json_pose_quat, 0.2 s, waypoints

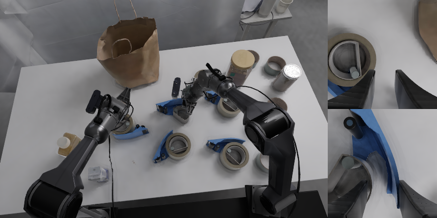R 410 -73 57, 11 33 -94, 95 -30 0, 35. L 372 178 153, 44 11 -89, 79 -52 33, 21. Camera 15 14 871, 42 1 -91, -11 -99 -6
{"right": {"position": [0.410, -0.073, 0.057], "rotation": [0.103, -0.794, -0.581, -0.144], "gripper": 0.035}, "left": {"position": [0.372, 0.178, 0.153], "rotation": [0.065, 0.843, 0.484, 0.225], "gripper": 0.021}}

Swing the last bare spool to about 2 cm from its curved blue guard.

{"right": {"position": [0.412, -0.075, 0.056], "rotation": [0.103, -0.797, -0.578, -0.144], "gripper": 0.033}, "left": {"rotation": [0.064, 0.844, 0.483, 0.224], "gripper": 0.020}}
